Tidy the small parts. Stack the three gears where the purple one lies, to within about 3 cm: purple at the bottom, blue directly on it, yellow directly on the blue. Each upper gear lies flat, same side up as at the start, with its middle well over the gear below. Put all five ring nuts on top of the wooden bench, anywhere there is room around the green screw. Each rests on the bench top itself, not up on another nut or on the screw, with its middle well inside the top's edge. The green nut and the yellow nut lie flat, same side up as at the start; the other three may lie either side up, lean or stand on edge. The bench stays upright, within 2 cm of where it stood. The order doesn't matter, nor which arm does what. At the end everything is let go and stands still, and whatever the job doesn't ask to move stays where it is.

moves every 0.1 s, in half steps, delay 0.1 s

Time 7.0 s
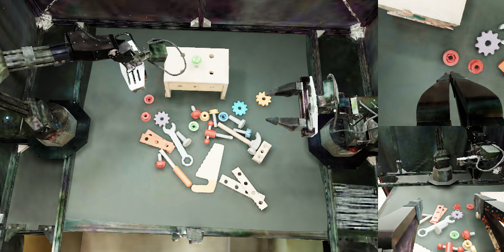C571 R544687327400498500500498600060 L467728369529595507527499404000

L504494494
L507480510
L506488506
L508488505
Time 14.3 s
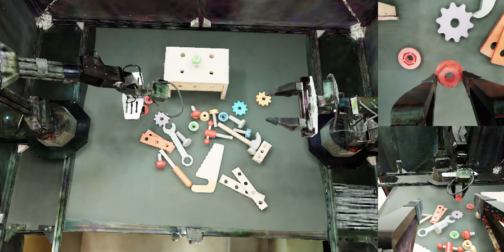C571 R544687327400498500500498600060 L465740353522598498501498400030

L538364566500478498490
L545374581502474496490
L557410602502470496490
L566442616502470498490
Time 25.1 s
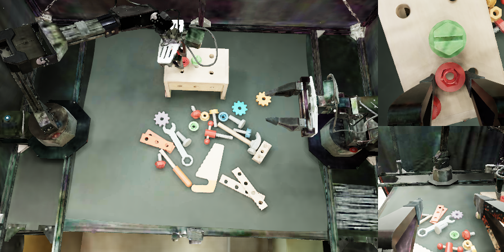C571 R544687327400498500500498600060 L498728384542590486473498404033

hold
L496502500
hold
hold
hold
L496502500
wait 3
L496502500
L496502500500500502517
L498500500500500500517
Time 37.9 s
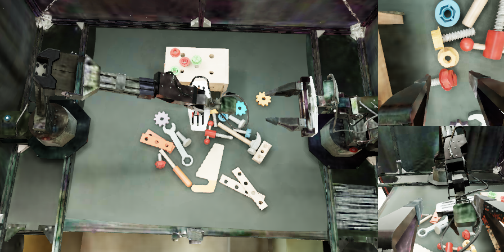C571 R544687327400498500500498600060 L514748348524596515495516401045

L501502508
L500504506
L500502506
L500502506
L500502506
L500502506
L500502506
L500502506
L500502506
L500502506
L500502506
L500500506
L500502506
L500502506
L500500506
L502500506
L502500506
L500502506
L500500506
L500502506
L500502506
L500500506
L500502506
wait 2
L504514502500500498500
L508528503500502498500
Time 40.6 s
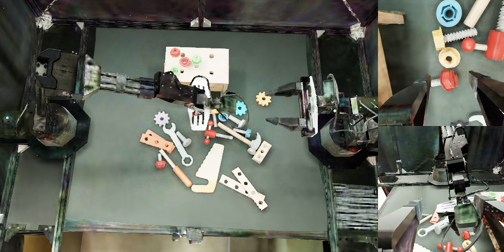C571 R544687327400498500500498600060 L514749349524596515496516401045

L510536503
L507540508500504498500
L505532508
L503526508
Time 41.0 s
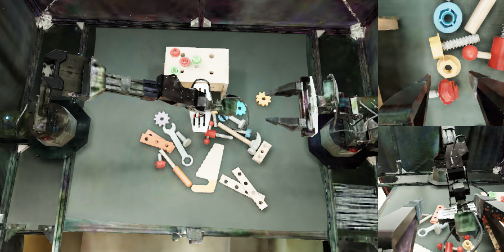C571 R544687327400498500500498600060 L515754349526596514495516401044

L502520506
L502514504
L500512504
L500512502
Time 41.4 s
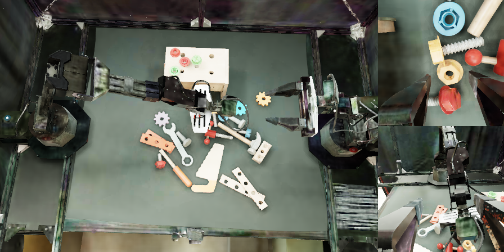C571 R544687327400498500500498600060 L516758350526596514495516401044

L498508502500502502460
L498504502500502500460
L498500502500502500471
L500500502500502500474
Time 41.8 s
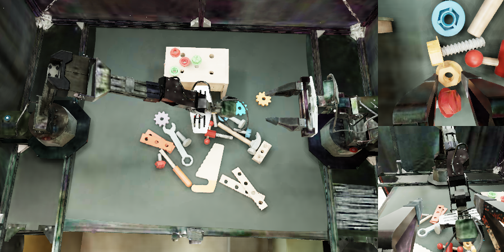C571 R544687327400498500500498600060 L516759350526596514494516401027

L500500502500500500474
L498500502500500500474
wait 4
L498490500
L500482496
L501472492
L503464490
L509450483
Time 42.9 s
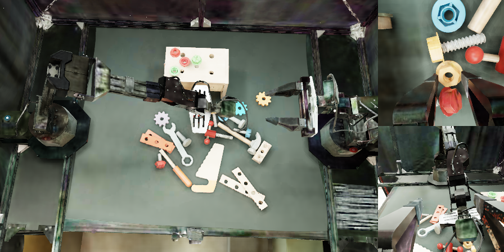C571 R544687327400498500500498600060 L514758350523596515495516401027

L513442481
L513424479499502492490
L511414481498502494490
L493384486496502494490
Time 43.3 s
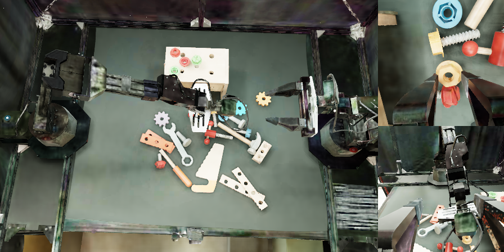C571 R544687327400498500500498600060 L514751349522596514495516401027

L476364496494502494490
L479352521493498492490
L489356549494492494490
L516384585496484496490
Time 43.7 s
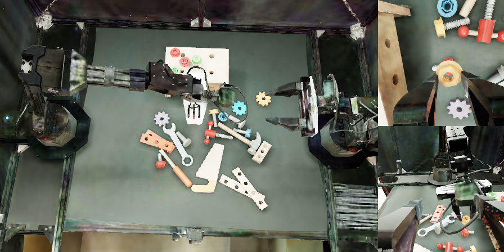C571 R544687327400498500500498600060 L510730351522597511496512401027

L539406606498480496490
L560434614500478496490
L570456614500480496490
L569488570500490496490
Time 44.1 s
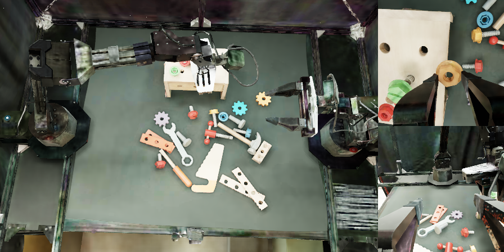C571 R544687327400498500500498600060 L516719368522597513508512401027

L562510528
L542534499
L523546488500506496490
L513540489500506496490
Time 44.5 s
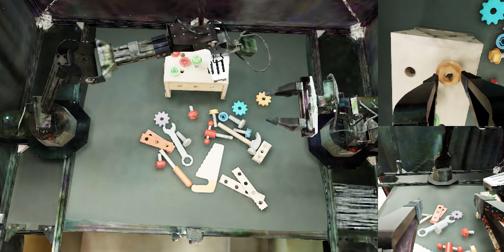C571 R544687327400498500500498600060 L525723376522597514512511401027

L507536487
L503518490
L503512488
L501510488
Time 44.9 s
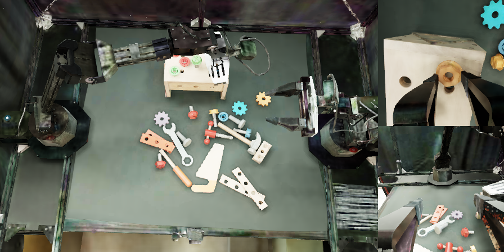C571 R544687327400498500500498600060 L526726376524596514512512401027

L501510488
L501510488
L501510490
L501510488
L501510488
L503508488
L501510488
L501512488498502502524
L501508488498502502524
R526528498499500490500 L501508488498502502519
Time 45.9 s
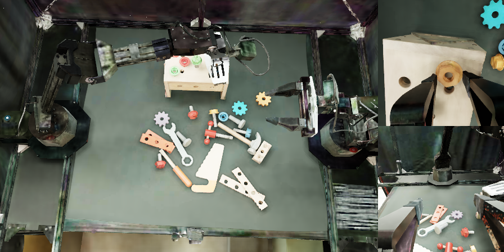C571 R544687327400498500500498600060 L525728376524596514512512401046

R552556495499498482500 L503502488
R564586500496500464500 L503502486
R564600504495502452500 L503502486
R551606515496500446500 L503502484
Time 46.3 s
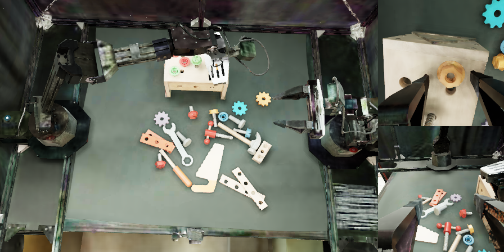C571 R554699327401515500500500600060 L525728376524596514512512401048

R536598524499506448500 L503502486
R521572521492498462500 L503502486
R513564519492490464500 L505460488
R501538516489484479500 L503464486
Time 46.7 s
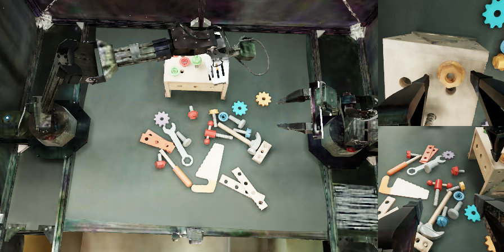C571 R561716332409542502500494600060 L525727376522597513512511401049

R491538521484478477500 L507428491498502494500
R480540529486472473500 L481408481495502492500
R474548534492468464500 L452388475493502490500
R472552536497466462500 L418388465493500486500
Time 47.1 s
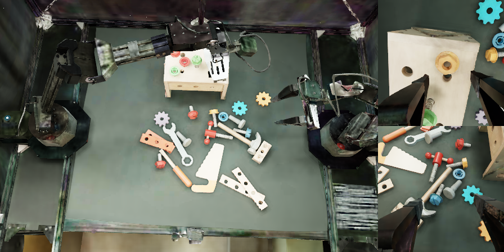C571 R561726338421560488484499599060 L522717374523597511512508401049

R473556542503466460500 L391410463491496487500
R473554544509464461500 L375440464491494485500
R471554544514464463500 L367464465491490485500
R467552540518462463500 L363484465493490486500
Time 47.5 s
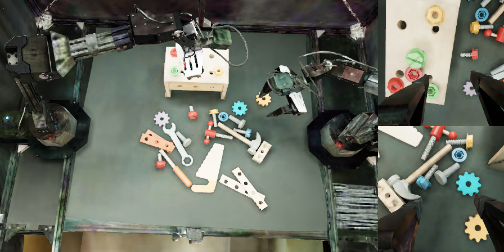C571 R558737347443579477465502594060 L501706367529595507516502401049

R463552541520462463500 L363496463495492486500
R454554535516476471500 L365504465497490486500
R450556531513488481500 L365510465499490488500
R461544517507494491500 L365516465501490490500
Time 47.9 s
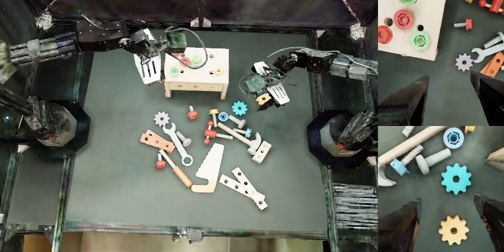C571 R553747354462590477452502588060 L479705361535593507521499402049

R476530504 L366520467501490492500
R488512497 L368522467502492494500
R492498495 L371520464502494496500
R493492492 L388516467
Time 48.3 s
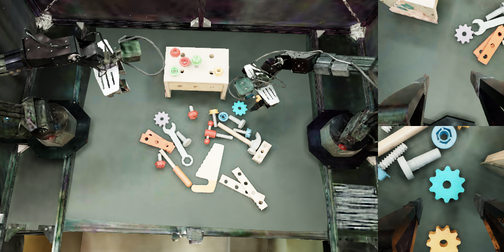C571 R550754356466592479451502587060 L452707355541590511528499404049

R495492490 L402514470
R493490492 L430512477
R495490492 L453508483
R495490490 L477508489498502506500
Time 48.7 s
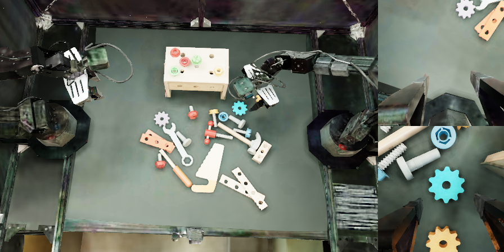C571 R550754357466592479451502587060 L437708351543590512529499404049

R495490490 L493508492498502506500
R495488492 L502508496
R495488492 L504508496
R495490490 L504508496
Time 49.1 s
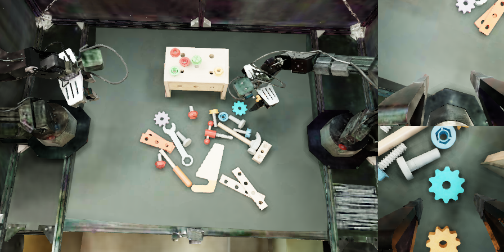C571 R550754356466592479451502587060 L436708351542590512529499404049

R495490490 L504506498
R495488492 L504508496
R495488492 L504508496
R495490492 L504508496
R495490490 L504506496
R493488492 L504508496
R495488492 L504508496
R497490490 L504506498
R495490492 L504506498
R495488492 L504508496
R495490490 L504508498
R495488492 L506506498
R495490492 L504508498
R495488492 L504508496
R495490492 L506506498
R495490492 L504506498
R495490490 L506506498
R493488492 L506506496
R495490490 L504506498
R495490490 L504508498
R491502489 L504508498
R483512487498500504500 L506506496
R483524485498502504500 L504508496
R487528485498504502500 L506506498
R495528484 L506506498
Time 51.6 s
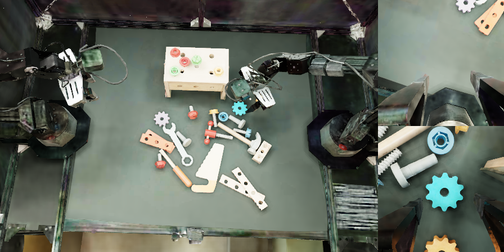C571 R547758356464591480453501588060 L436708351542590512529499404049

R499526484 L504508496
R503520486 L504506498
R503512488 L504506498
R507510486 L506508498
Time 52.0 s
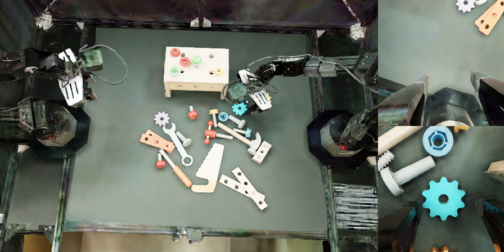C571 R546762356464591480453501588060 L436708351542590512529499404049

R505508486 L504506498
R505506486 L504508498
R505506488 L504506498
R505502486498498500460 L504508498
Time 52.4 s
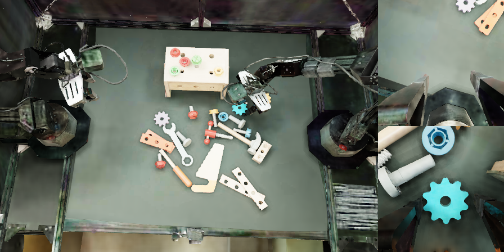C571 R546764356463591480453501588060 L436708351542590512529499404049

R507502486498498498460 L504508496
R509502487498498498460 L506508496
R509502487498498498460 L504506498
R509502487498498498460 L504508498
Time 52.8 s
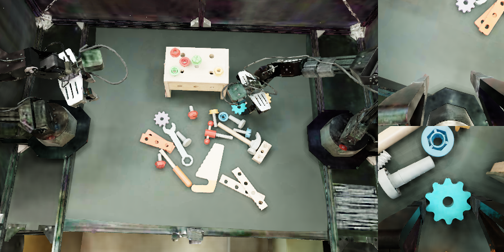C571 R546764356463591480454501589051 L436708351542590512529499404049

R509468489 L506506498
R508432493 L506506496
R498392474500506502490 L504506498
R489368459502514506490 L504506498
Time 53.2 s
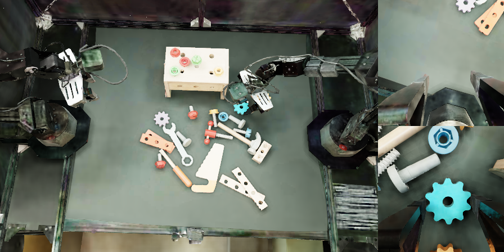C571 R548757355465591479456504590051 L436708351542590512529499404049

R476364439502526506490 L504508498
R467366430504536504490 L504508498
R432396438504542504490 L506506498
R399422451504542506490 L506506498
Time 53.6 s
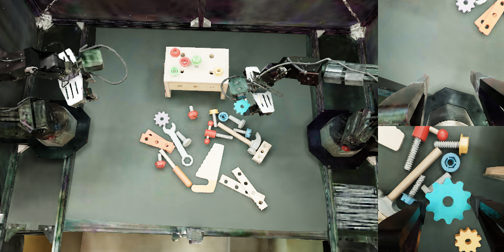C571 R541737344461591488480504598051 L436708351542590512529499404049

R376464474504544506490 L506508496
R365492489504544506490 L506506498
R362506499504546506490 L506506498
R360510501504546506490 L506506498
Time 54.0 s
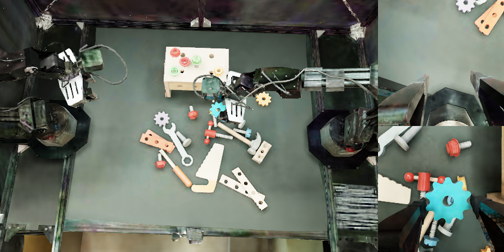C571 R521736342459591500508504600051 L436708351542590512529499404049

R360508501504546506490 L504508498
R362508503504546506490 L504506498
R364508503504534506490 L506506496
R366510505502524506490 L506508498
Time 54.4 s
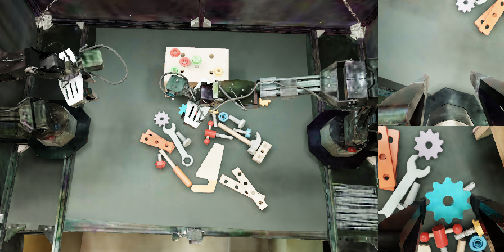C571 R493743344462591514541503591051 L436708351542590512529499404049

R388516505503510508490 L506508498
R414524504503504508490 L506506498
R448524497503500508490 L506506498
R472520494503500508490 L506508496
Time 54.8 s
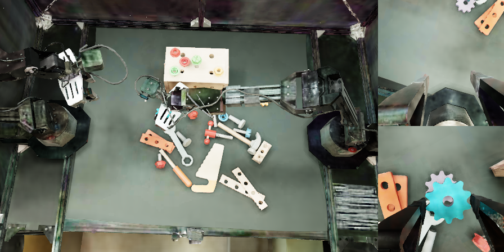C571 R478754346463591516546503589051 L436708351542590512529499404049

R484504493501498508490 L504506496
R489492491501498508490 L504502498
R493482490500498506490
R497476490
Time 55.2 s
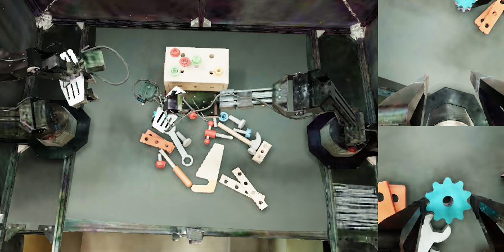C571 R476758346461591516546503589051 L436709351541590512529499404049

R497472492
R497470492
R497470492
R497468492
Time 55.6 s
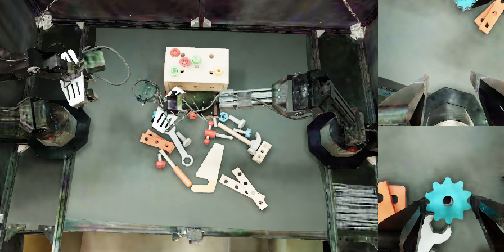C571 R476759346461591516546503589051 L436709351540591511529499404049

R497472492
R497470492
R498472494
R496472496
